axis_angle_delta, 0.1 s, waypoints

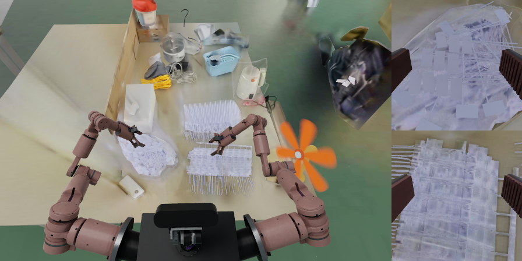R 506 -126 141, -3 58 -81, 100 5 0, 79. L 539 272 202, 15 -48 -87, -95 -30 0, 79. Camera -138 -23 1267, 57 -1 -82, -2 -100 0

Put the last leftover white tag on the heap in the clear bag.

right position: -0.1 0.2 0.1; rotation: 0.94 0.34 0.08 0.7; gripper: 8.1
left position: 0.1 0.5 0.8; rotation: 0.49 0.71 -0.50 0.4; gripper: 8.1
